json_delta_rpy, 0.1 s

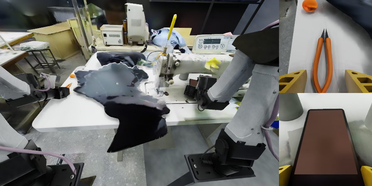R 378 -394 15, 79 -41 -46, -45 -89 1, 81. L 433 426 13, 85 -13 -51, -14 -99 1, 46. Camera -74 2 428, 74 -7 -67, -7 -100 2

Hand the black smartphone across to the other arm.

{"right": {"grip": 0.63}}
